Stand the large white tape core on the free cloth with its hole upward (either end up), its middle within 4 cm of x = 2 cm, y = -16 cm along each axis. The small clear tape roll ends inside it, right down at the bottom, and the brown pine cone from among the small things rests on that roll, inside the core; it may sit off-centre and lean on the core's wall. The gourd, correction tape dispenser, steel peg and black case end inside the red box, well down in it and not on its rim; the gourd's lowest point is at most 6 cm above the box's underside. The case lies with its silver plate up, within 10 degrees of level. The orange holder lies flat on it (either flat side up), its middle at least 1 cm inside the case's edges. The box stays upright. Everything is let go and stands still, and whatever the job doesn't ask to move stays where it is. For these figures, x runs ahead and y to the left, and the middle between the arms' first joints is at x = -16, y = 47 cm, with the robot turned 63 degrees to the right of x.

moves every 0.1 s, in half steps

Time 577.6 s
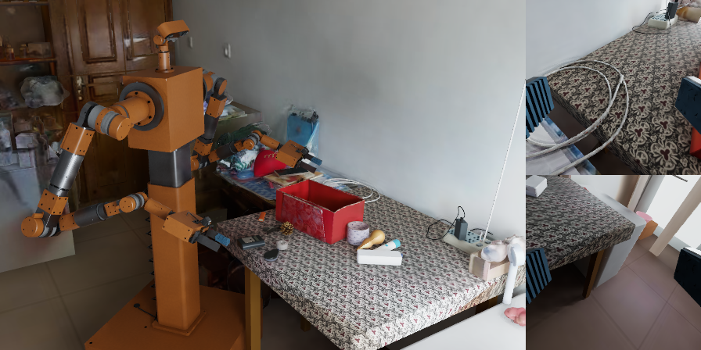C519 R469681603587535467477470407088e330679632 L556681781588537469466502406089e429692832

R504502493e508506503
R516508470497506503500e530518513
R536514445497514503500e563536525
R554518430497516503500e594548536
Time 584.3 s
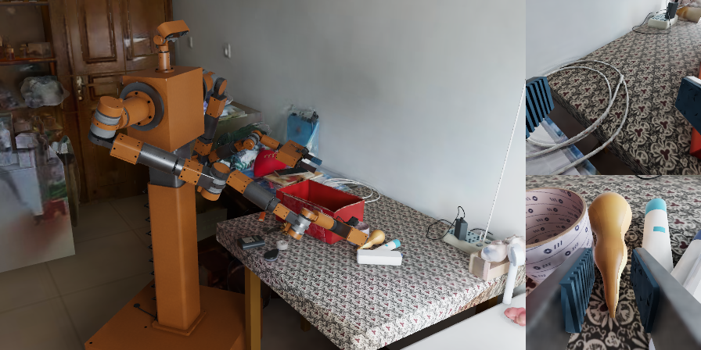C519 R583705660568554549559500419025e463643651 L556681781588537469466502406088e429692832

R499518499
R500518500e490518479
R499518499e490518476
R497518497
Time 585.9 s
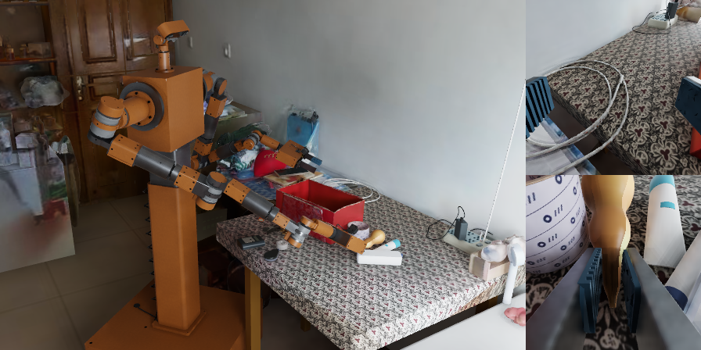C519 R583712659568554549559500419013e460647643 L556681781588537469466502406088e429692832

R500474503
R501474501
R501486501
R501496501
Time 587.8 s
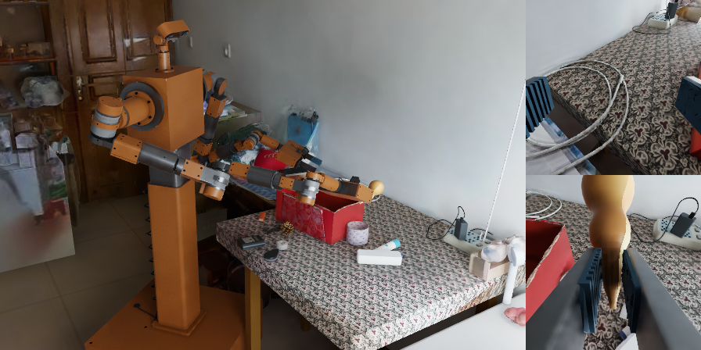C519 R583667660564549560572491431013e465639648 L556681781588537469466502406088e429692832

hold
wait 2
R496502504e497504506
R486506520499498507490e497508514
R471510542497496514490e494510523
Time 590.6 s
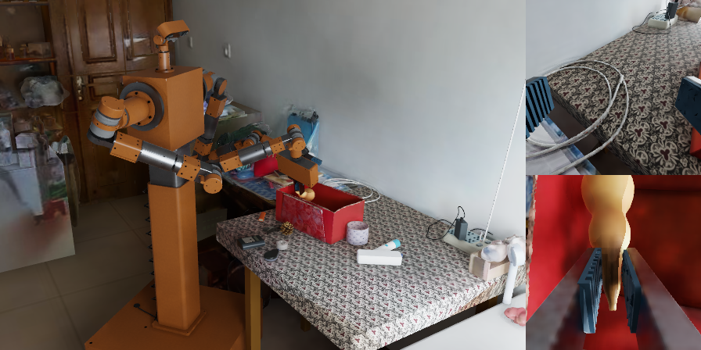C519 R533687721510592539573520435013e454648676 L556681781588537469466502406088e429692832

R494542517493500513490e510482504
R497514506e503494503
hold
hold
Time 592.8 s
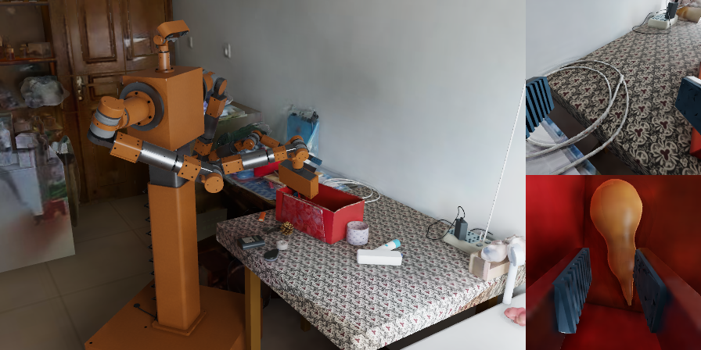C519 R533698723507593537572521434029e455649674 L556681781588537469466502406088e429692832

hold
hold
R501492499
R503484497
R504480496500500500534
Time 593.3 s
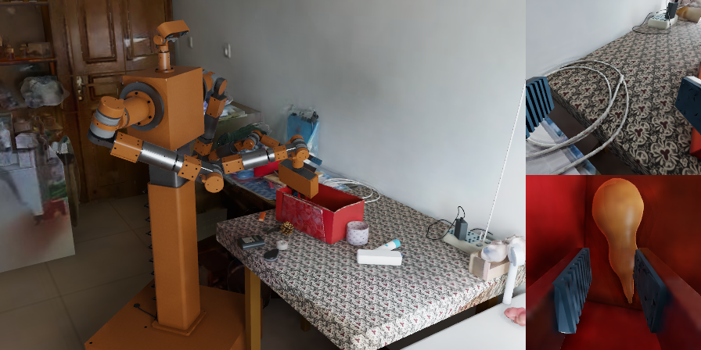C519 R533697722506593537572521434034e455648674 L556681781588537469466502406088e429692832

R504478496500500500534
R501488499500500500524
R500496500500500500512
Re501502490
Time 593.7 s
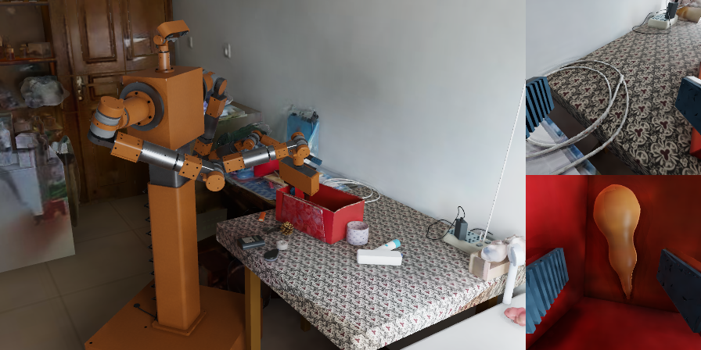C519 R533695722506593537572522434063e456647674 L556681781588537469466502406088e429692832

Re501502490
hold
hold
hold
R500486492501500499500e500500497
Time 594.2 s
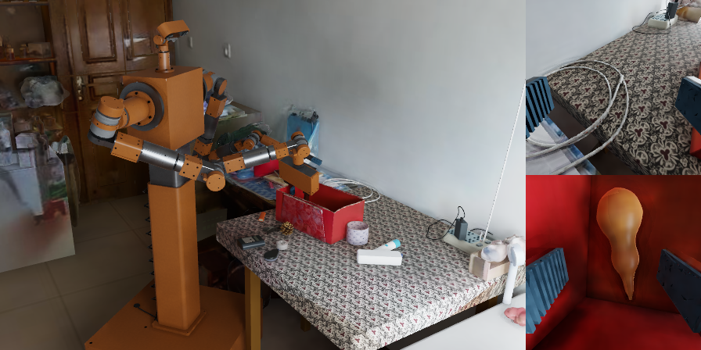C519 R533694722506593537572522434063e457647673 L556681781588537469466502406088e429692832

R500446469501498496500e503500489
R495404443501496493500e509496480
R485382425500496492500e512494475
R475384421499498490500e512494475
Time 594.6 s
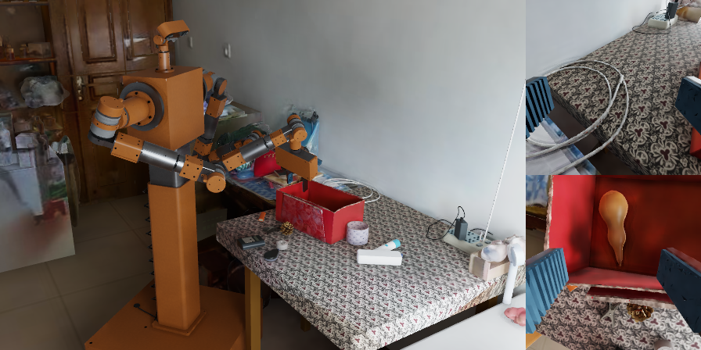C519 R529673709509592538575519436063e458647669 L556681781588537469466502406088e429692832

R474406430499500490500e507496479
R481444455500500494500e506498486
R493478484e503498494
R500496497
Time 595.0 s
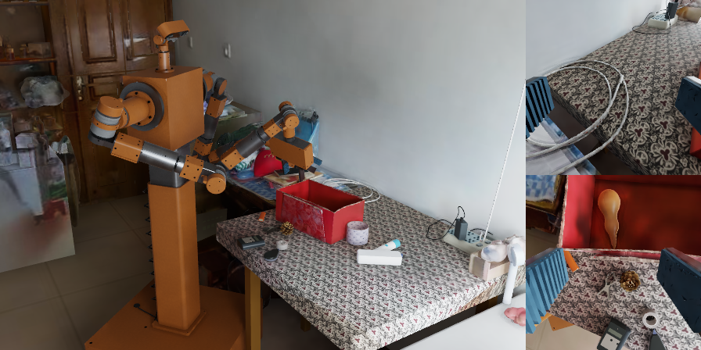C519 R526662701512592538575516436063e459647666 L556681781588537469466502406088e429692832

hold
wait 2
R502520484500498497500e492516494
R502570445499498493500e469554477
R491628400496500490500e440594459
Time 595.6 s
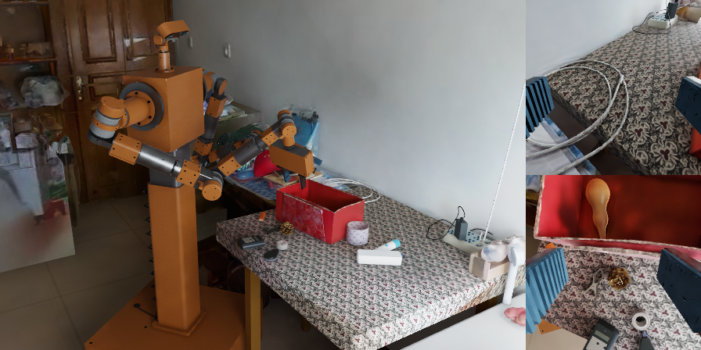C519 R527672693517592537577511437063e454654663 L556681781588537469466502406088e429692832

R468668371490498490500e410618448
R443678362486496491500e393616451
R433650381484496496500e396594462
R447596426489496500500e429556477
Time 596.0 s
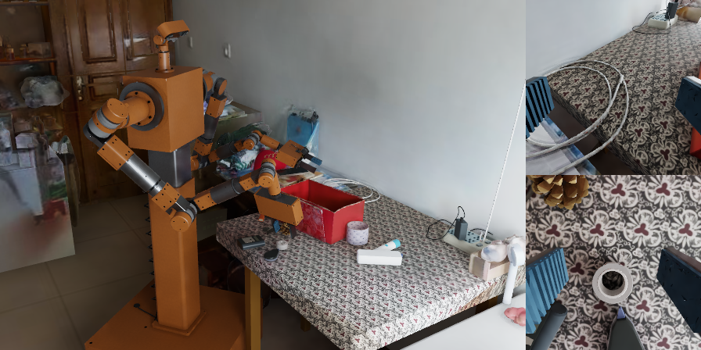C519 R516705667520594528579501439063e435675654 L556681781588537469466502406088e429692832

R476536473e472520491
R494506494
hold
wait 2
R500506500
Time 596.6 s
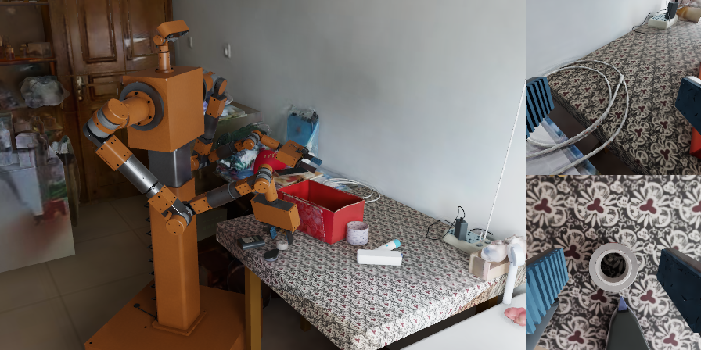C519 R515708665520594527580500440063e432677653 L556681781588537469466502406088e429692832

R500512500
R500516500
R500516500
R499516501
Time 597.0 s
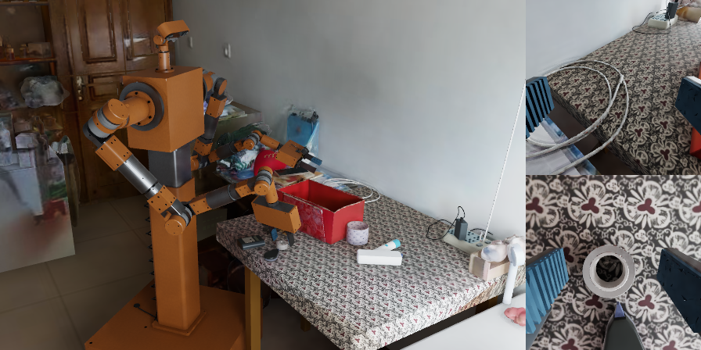C519 R516710665521594527580499440063e432677653 L556681781588537469466502406088e429692832

R499514501
R500512500
R499508499
R497506500
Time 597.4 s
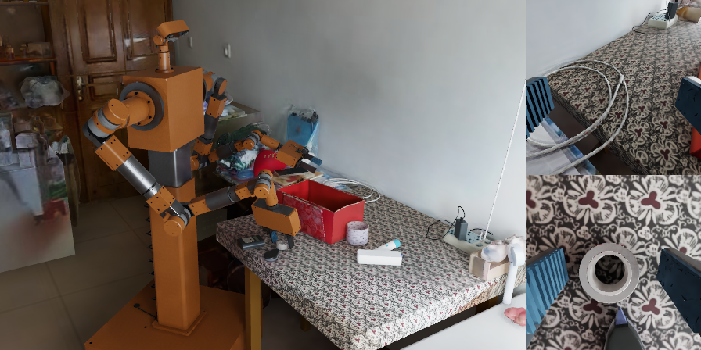C519 R515712665521594527580500440063e431678653 L556681781588537469466502406088e429692832

R500508500
R500506500
R500502500500500500468
R500500500500500500468
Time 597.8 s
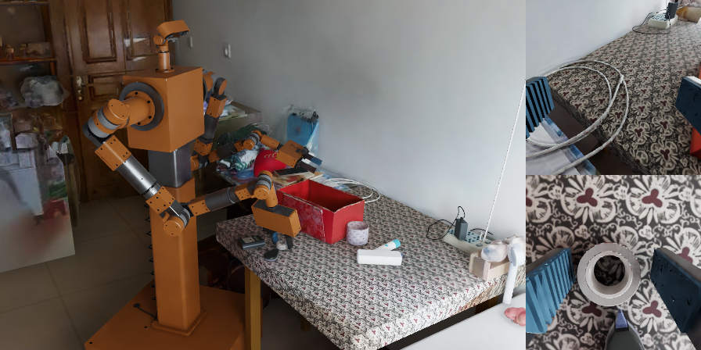C519 R516713665521594527580499440047e430678653 L556681781588537469466502406088e429692832

R500500500500500500478
R500500500500500500491
R500500500500500500494
R500502500500500500494
R500500500500500500494
R500488500500500500504
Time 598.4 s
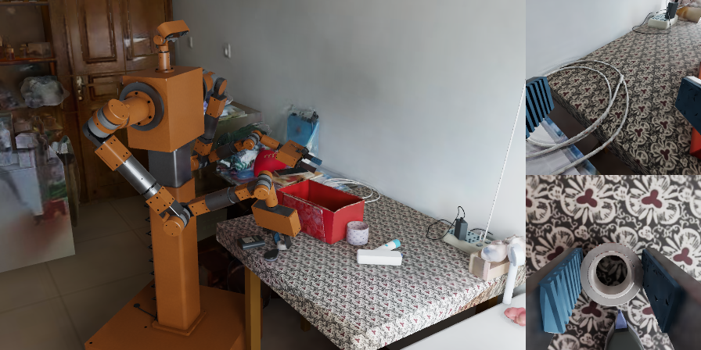C519 R515713665521594527580500440038e431678653 L556681781588537469466502406088e429692832

R500476500
R501474499
R501486499
hold
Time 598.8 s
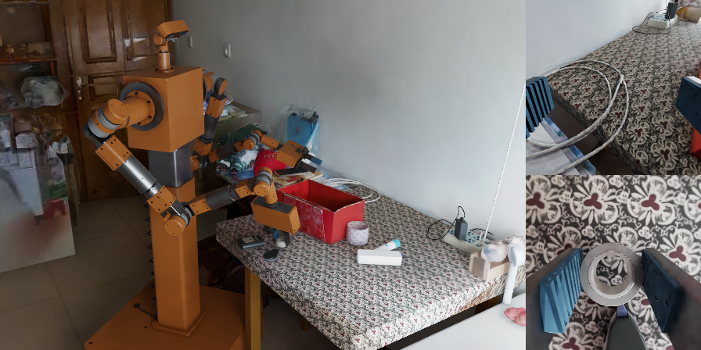C519 R515710665520594527580500440038e432677653 L556681781588537469466502406088e429692832

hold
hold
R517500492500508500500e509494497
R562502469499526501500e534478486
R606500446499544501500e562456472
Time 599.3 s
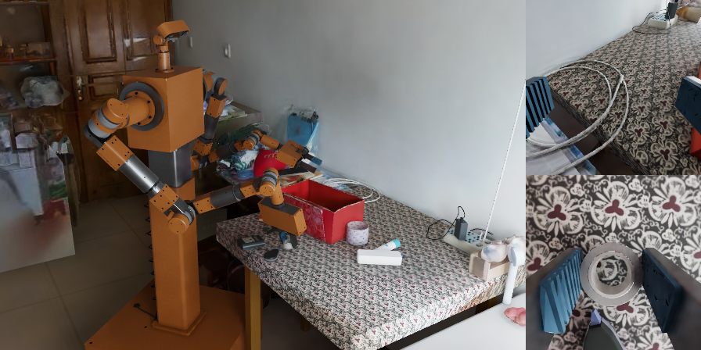C519 R524710660524594524570500429038e437674651 L556681781588537469466502406088e429692832

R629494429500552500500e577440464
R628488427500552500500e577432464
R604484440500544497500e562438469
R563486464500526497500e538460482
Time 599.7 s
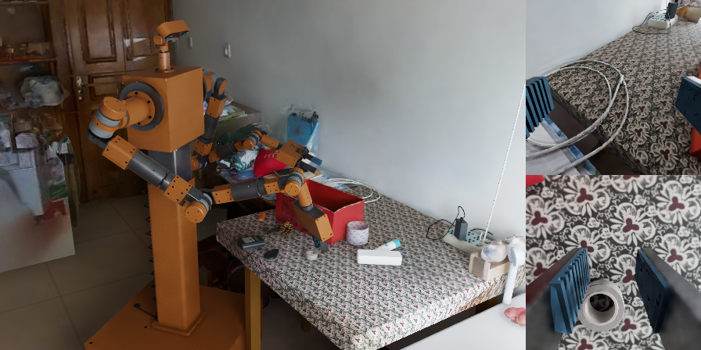C519 R549707647532594514541499409032e450662644 L556681781588537469466502406088e429692832

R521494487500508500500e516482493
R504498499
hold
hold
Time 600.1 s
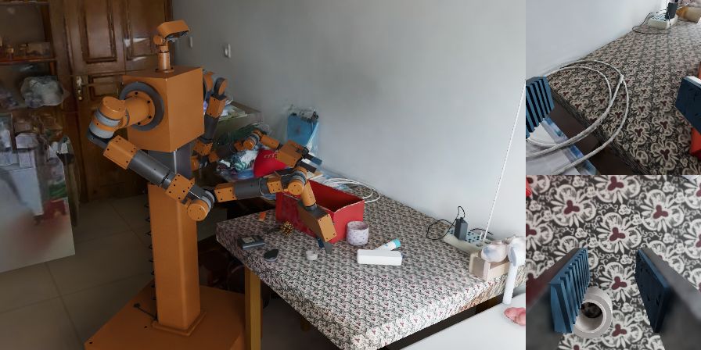C519 R551707646533594513540499408032e452660644 L556681781588537469466502406088e429692832

hold
R487502501500500500511
R476504501500500500511
R479506501
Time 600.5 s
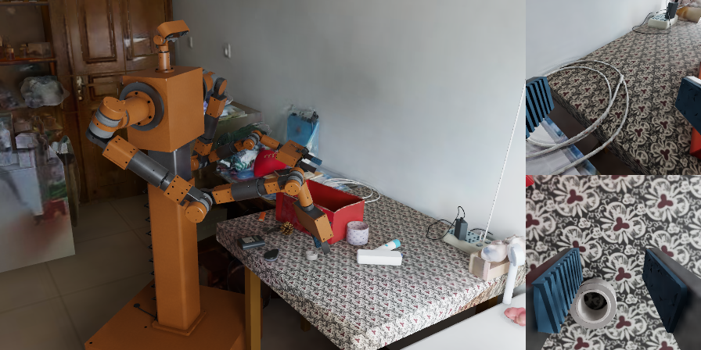C519 R548708646532594513539499408042e450662644 L556681781588537469466502406088e429692832

R477506503500500500510
R475504503500500500510
R479504501
R480504500500500500511
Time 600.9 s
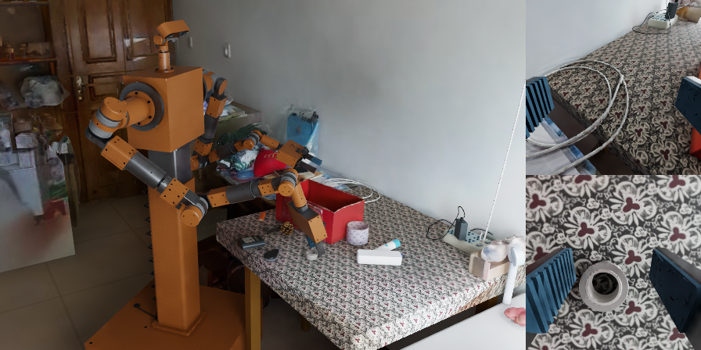C519 R543708646532594513539500408056e446666645 L556681781588537469466502406088e429692832

R479504501500500500511
R479504501
R487504501
R496510501
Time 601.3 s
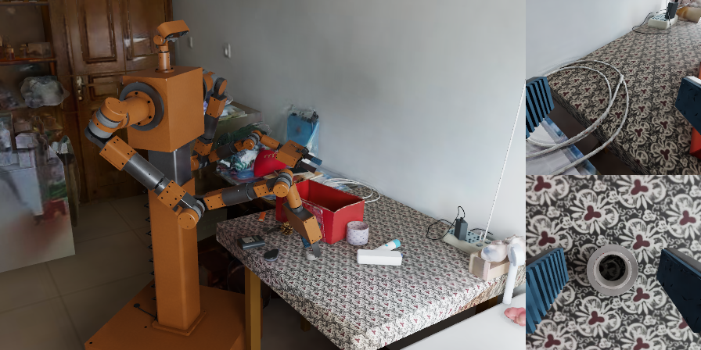C519 R540709646532594513539500408063e443669646 L556681781588537469466502406088e429692832

R499514501
R499514499
R499514499
R500512500
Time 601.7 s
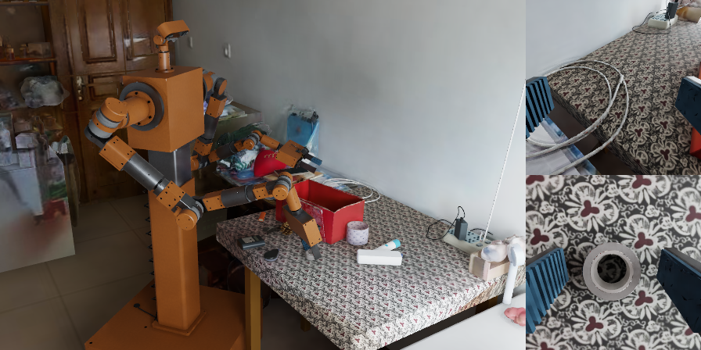C519 R540712646533594513539499408063e443669646 L556681781588537469466502406088e429692832

R500508500
R500508500
R500508500
R499504501
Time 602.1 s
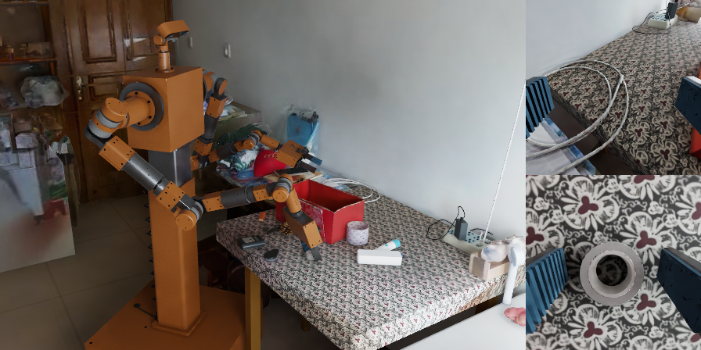C519 R540713646533594513539500408063e442670646 L556681781588537469466502406088e429692832

R500502500500500500468
R500502500500500500468
R500500500500500500478
R500500500500500500491
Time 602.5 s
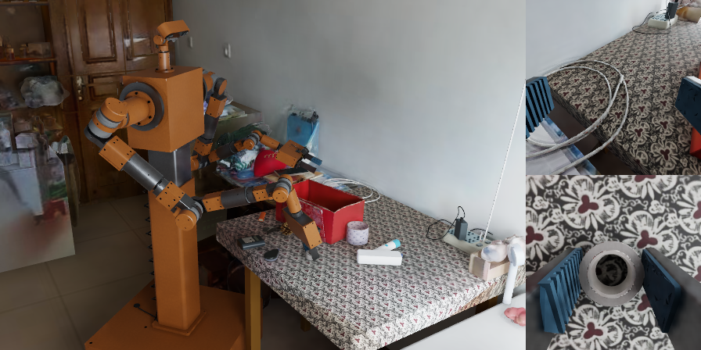C519 R540713646533594513539500408038e442670646 L556681781588537469466502406088e429692832

R500500500500500500494
R500500500500500500494
R500500500500500500494
R500488500500500500504
R500476500
R500474500
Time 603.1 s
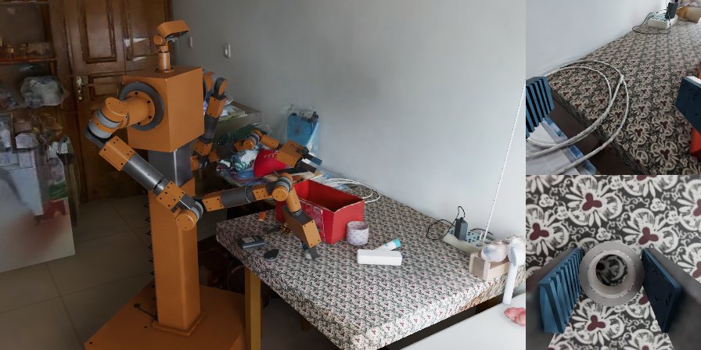C519 R539712647532594514539500408038e442670646 L556681781588537469466502406088e429692832

R501484499
R501496499
hold
hold
R514498500500506500500e511490497
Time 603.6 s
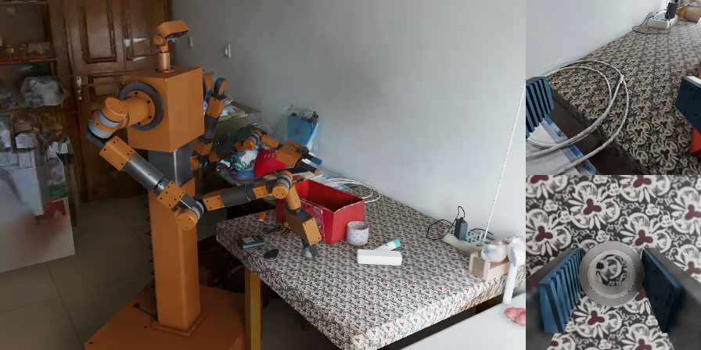C519 R539710646532594513538500408038e444668646 L556681781588537469466502406088e429692832

R547492496501520501500e533470496
R565488492500528500500e547454493
R552486496499522499500e535464496
R521492499500508500500e517482497
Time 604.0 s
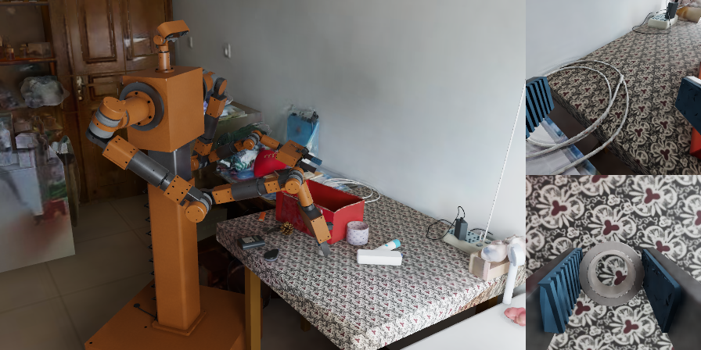C519 R550708645534594508523500403038e450662645 L556681781588537469466502406088e429692832

R506498500
hold
hold
hold
R500506500
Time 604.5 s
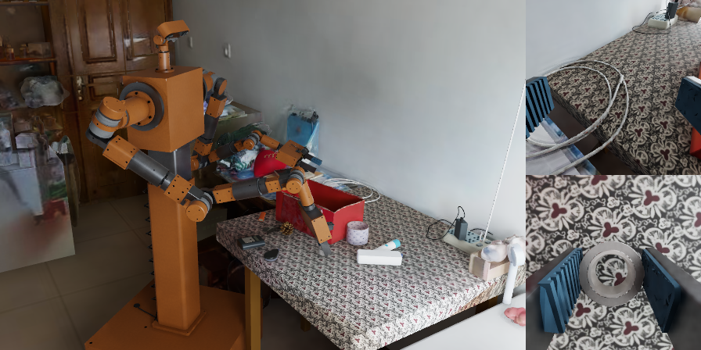C519 R550708645534594508522500403038e450662645 L556681781588537469466502406088e429692832

R500516500
R499518501
R500516500
R500514500
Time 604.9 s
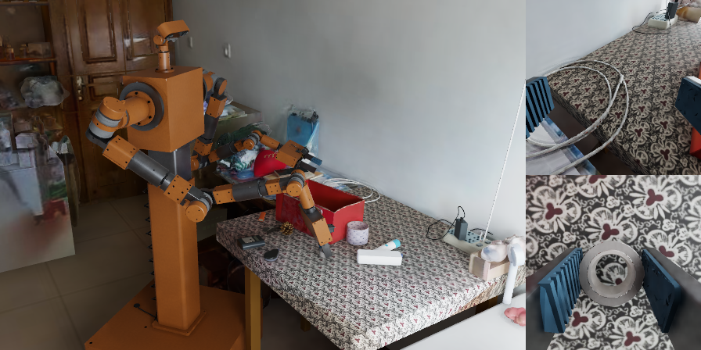C519 R551711645534594508522500403038e450662645 L556681781588537469466502406088e429692832

R499512501
R500510500
R500508500
R499506499500500500514
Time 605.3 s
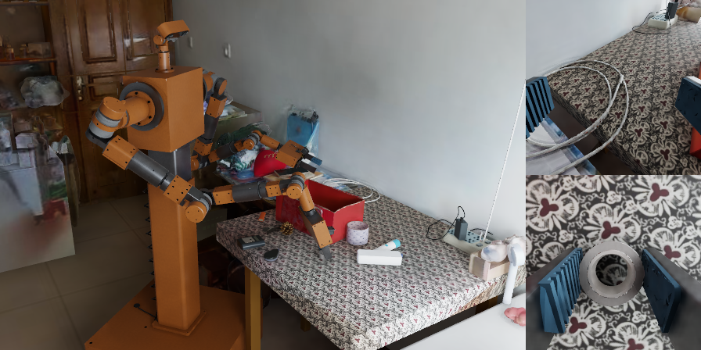C519 R551713645534594508522500403041e450663645 L556681781588537469466502406088e429692832

R499502499500500500513
R500500500499500501507
hold
hold
